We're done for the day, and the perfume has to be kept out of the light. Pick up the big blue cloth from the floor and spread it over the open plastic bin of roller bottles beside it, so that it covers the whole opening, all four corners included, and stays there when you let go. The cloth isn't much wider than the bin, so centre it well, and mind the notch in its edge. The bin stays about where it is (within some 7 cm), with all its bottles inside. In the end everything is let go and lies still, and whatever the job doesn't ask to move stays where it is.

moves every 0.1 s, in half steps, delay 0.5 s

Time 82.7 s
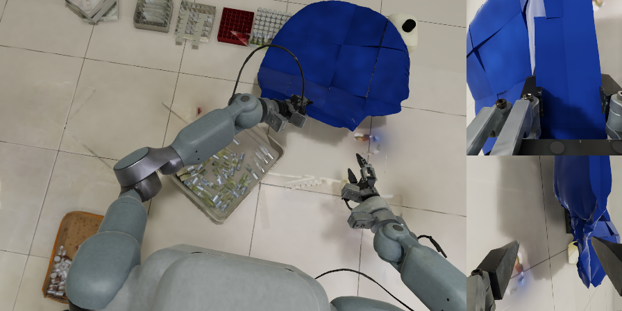C578 R598776304488553584512417554070e633666189 L568780354579557523470569434034e439717282

R530486447502480500500 L470442486487508505490
R529484443502480500500 L468442476485510505490
R532488448500482500500 L466446485487508505490
R530488449500480500505 L465444487489508504490
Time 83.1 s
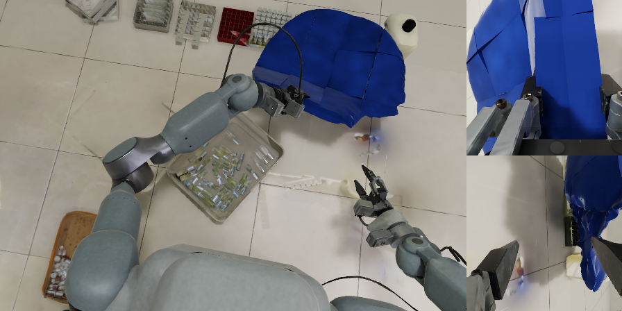C578 R601773294474551582506416554070e634655190 L562768353577563512463559428034e434712287

R531484444502478502505 L463446479485508507490
R532486448502482500500 L465448481487506507490
R530490459502486500500 L466446483489508504490
R523490464502488500500 L459444480487508505490
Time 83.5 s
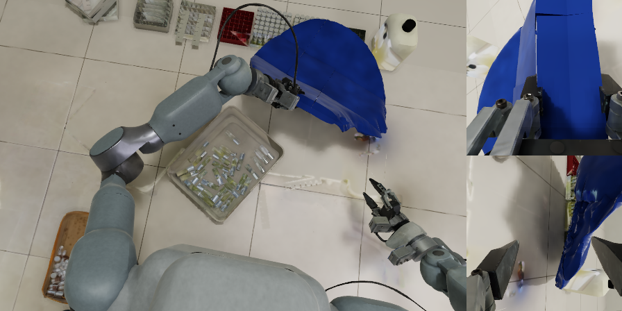C578 R605769283460549578499415553070e635648192 L555756350574567502457550425034e429706292

R522494471500490500500 L462448485489506504490
R515498483 L461448482490506502490
R509500496 L458448476490508502490
R504498501 L457450482493506504490e462450516
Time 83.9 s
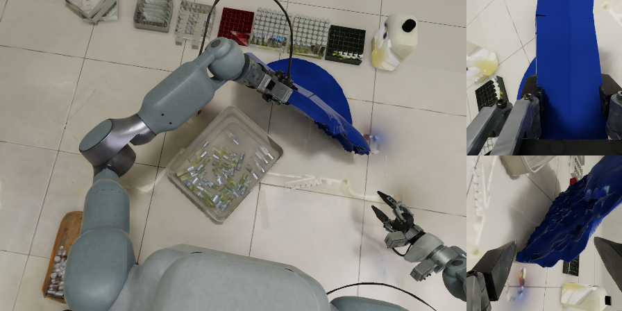C578 R608765273448547572493414550074e635644193 L547746348571570492450542424034e425700295

L460450484493506504490e459442517
L455456481495506503490
L457462480495506503490
L474476485495504503490e473460508
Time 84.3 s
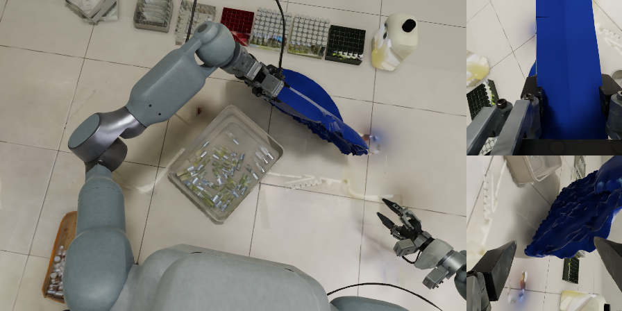C578 R611764269444546569490414550074e635644193 L538736345568572484446535424034e421695297

L483478487e473454510
L477482486496504501490
L475484487494504501490
L483486487494502501490e480462504
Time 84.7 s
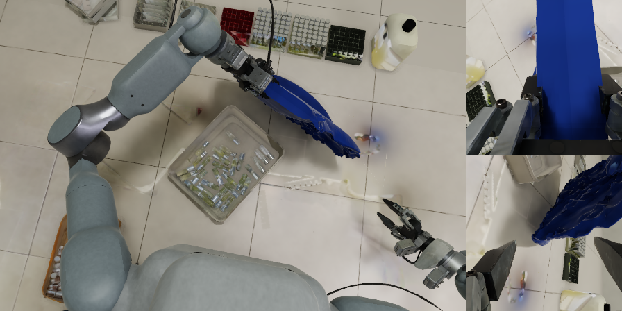C578 R611764269444546569490414550074e635644193 L529726343566572480442532425034e414687299

L488486490e479456506
L484490493
L488494490496502501490
L489494488
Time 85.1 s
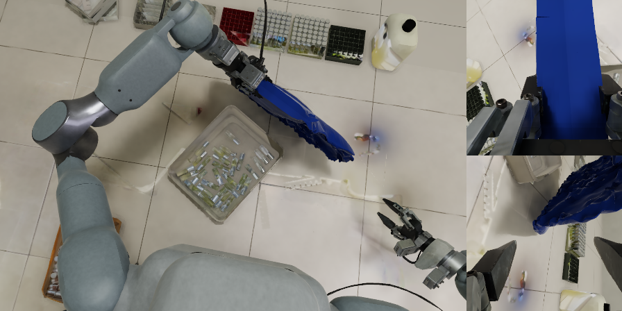C578 R611764269444546569490414550074e635644193 L525722341565573477440530426034e409681299

L490492490494502501490e487462505
L490492490e485456505
L493498495
L495504495
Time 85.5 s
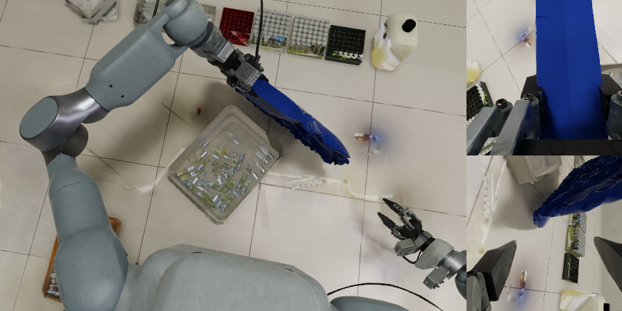C578 R611764269444546569490414550074e635644193 L522719341564573476439530426034e406676300

L499504494
L499502494
hold
hold
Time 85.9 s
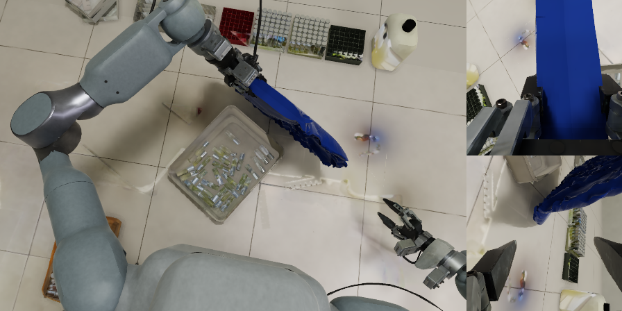C578 R611764269444546569490414550074e635644193 L520717340563573475438529427034e404671300

hold
hold
hold
hold
